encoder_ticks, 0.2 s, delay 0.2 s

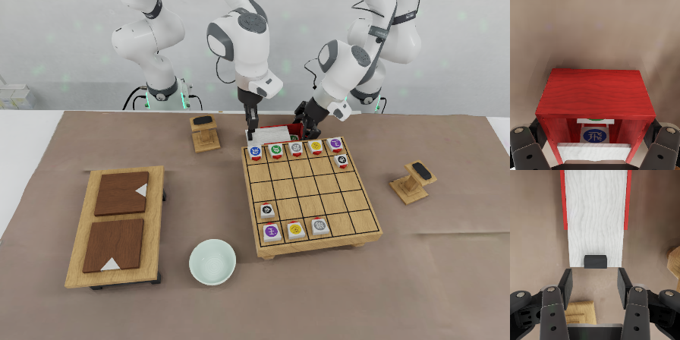R joints 33 -10 14 -136 2 127 -52, 316 -56 109, 0 0 -100, 99 15 0, 49. L joints -36 -17 -15 -162 -56 158 -98, 293 100 27, 7 -43 -90, 99 17 -1, 81. Camera 1052 -54 873, -59 1 -81, 0 100 2
2422,1936,2204,502,2076,3487,1453,49,1637,1851,1883,205,1416,3844,938,81

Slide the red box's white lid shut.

2419,1977,2209,460,2064,3572,1464,48,1637,1845,1883,202,1417,3842,936,41
